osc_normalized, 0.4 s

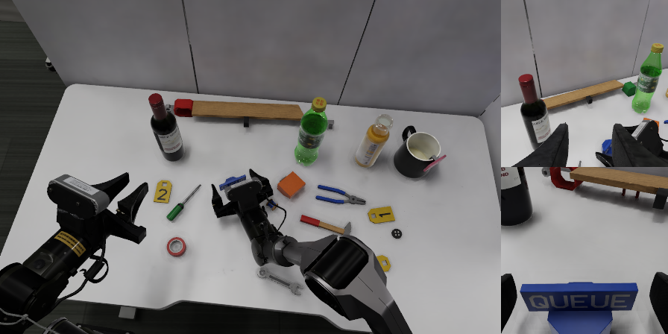R 408 85 43, 81 48 -33, 51 -86 -1, 94. L 243 217 343, 88 -33 -33, -35 -94 0, 32. Camera -4 -7 938, 46 5 -89, 12 -99 0

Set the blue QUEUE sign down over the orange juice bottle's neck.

[0.002, 0.002, 0.002, 0.006, 0.007, -0.004, -0.16, 0.000, 0.000, 0.000, 0.000, 0.000, 0.000, 0.35]
